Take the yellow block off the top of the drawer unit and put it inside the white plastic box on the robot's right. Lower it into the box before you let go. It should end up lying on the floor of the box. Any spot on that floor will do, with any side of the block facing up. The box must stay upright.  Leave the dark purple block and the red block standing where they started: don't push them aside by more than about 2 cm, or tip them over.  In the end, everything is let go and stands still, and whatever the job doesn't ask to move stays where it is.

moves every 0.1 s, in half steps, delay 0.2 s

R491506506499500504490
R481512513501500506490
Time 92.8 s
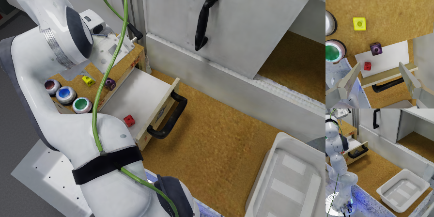C564 R444649359512598515568481571080e485618247

R453528532500496522495
R427542549499496536500
R418552555498494542500
R424554557498496540500
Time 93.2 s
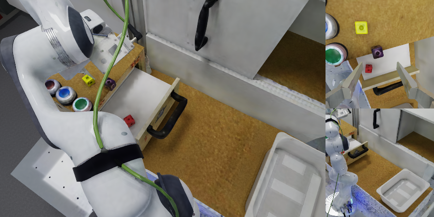C564 R439651362505599515568486572071e486618249

R445542544498496530500
R459530531500496520500
R477514516502496513500
R486506508502496509500
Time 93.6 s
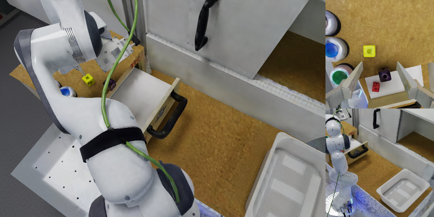C564 R430657369489598513569498572071e486618254

R494502501503498505500
hold
hold
hold
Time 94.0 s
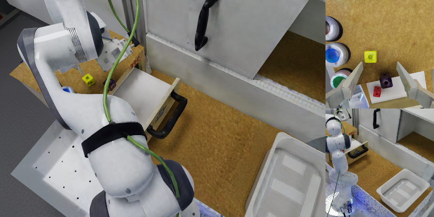C564 R428658370486598513569500573071e486618255

hold
hold
R503500496
R503498496
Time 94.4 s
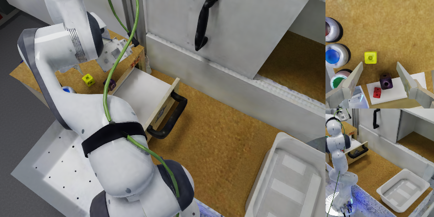C564 R427659371485598514569500573071e486618255

R503498496
hold
hold
hold
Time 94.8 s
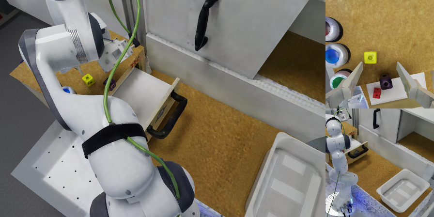C564 R427659370485598514568500573071e486618255

hold
R489510494498498498500
R478520488495498495500
R467552483490496490500
R459582482485496483500
R467592490487500483500
R478592500490502488500
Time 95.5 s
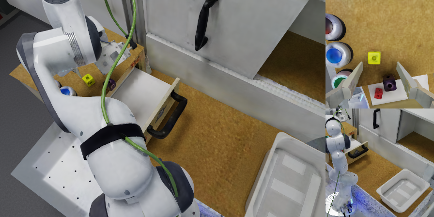C564 R425662368486598512566500575071e486618255

R490570508495506493500
R500550510499506496500
R502526509501506496460
R500510508501506496460
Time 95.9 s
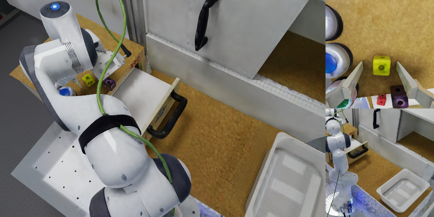C564 R421675366490599506565502576071e485619258

R501502506503506496460
R500498508503506496463
R501498506501506496468
R501498506501506496468
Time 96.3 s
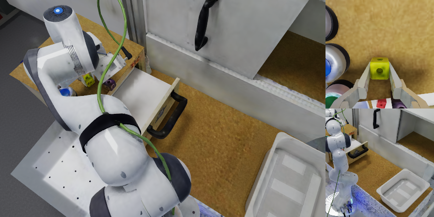C564 R421677366490599506565502576034e485619258

R501498506501506496468
R501498506501506496490
R501498506501506496490
R501498506501506496490
R499498506501504496490
R499498504
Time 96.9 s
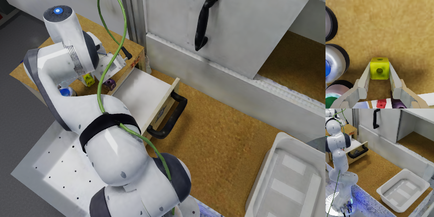C564 R421677367490599506565502576033e485619258

R499498504
R499498504
R499498504
R499498504
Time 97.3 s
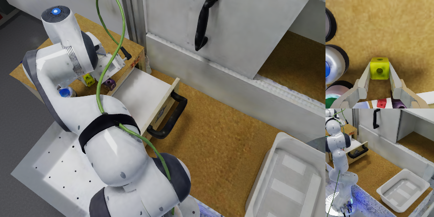C564 R421677367492599507566500575033e485619258

R499498504
R499498504
R497498504
hold
hold
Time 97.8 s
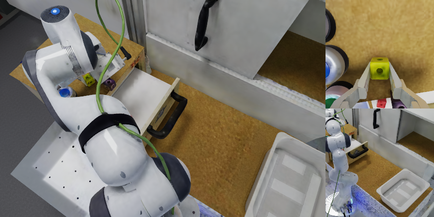C564 R421677367492599507566500575033e485619258

hold
hold
hold
hold
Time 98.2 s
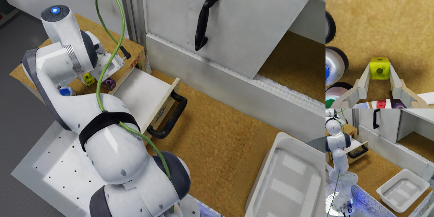C564 R421677368492599507566500575033e485619259

hold
hold
hold
hold
